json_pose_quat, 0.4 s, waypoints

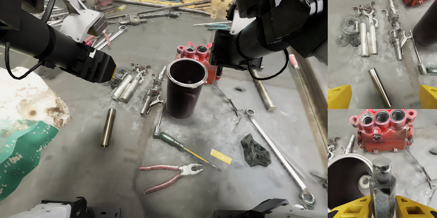R 360 -127 281, 63 2 -77, -8 -99 -9, 21. L 318 183 281, 50 -24 -83, -43 -90 0, 68. Camera 33 21 546, 54 -1 -84, 2 -100 2
{"right": {"position": [0.360, -0.127, 0.281], "rotation": [0.028, -0.940, 0.054, -0.336], "gripper": 0.021}, "left": {"position": [0.318, 0.183, 0.281], "rotation": [0.065, 0.934, -0.210, 0.283], "gripper": 0.068}}

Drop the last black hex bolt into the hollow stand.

{"right": {"position": [0.382, -0.069, 0.293], "rotation": [0.015, -0.903, -0.018, -0.428], "gripper": 0.000}, "left": {"gripper": 0.069}}
